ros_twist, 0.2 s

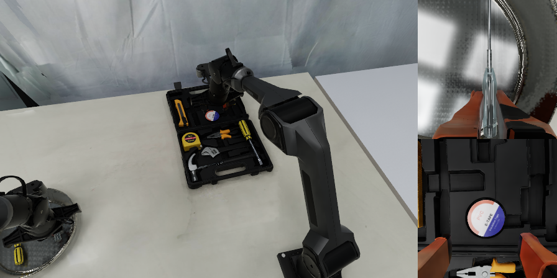R 516 -177 93, 33 1 -95, 5 -100 0, 62. L 225 305 30, 16 5 -99, 33 -94 0, 12. Camera -92 -15 717, 60 -15 -78, -21 -98 2

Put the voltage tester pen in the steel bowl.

right_twist: {linear: {x: 0.000, y: 0.000, z: 0.000}, angular: {x: 0.00, y: 0.00, z: 0.00}}
right_gripper: {position: 0.064}
left_twist: {linear: {x: -0.002, y: 0.000, z: -0.016}, angular: {x: 0.00, y: 0.00, z: 0.00}}
left_gripper: {position: 0.000}
